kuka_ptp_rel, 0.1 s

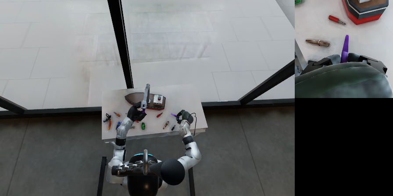R joints -29 -52 29 10 12 44 -10, 346 -250 64, 28 54 -79, 90 -44 2, 13, tips -28 77 129, -23 91 128, -57 44 58. L joints -30 5 1 -5 -48 34 -5, 319 -2 295, -11 -63 77, 98 -18 -1, 37, tips 24 56 122, 25 98 127, 50 34 46. Camera 26 -8 1100, 42 -2 -91, -2 -100 1

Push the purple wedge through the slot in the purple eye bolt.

R: PTP_REL {A1 2.54, A2 -1.30, A3 -2.11, A4 -5.80, A5 0.09, A6 1.03, A7 -2.66}
R: GRIP(0.0)
L: GRIP(0.4)
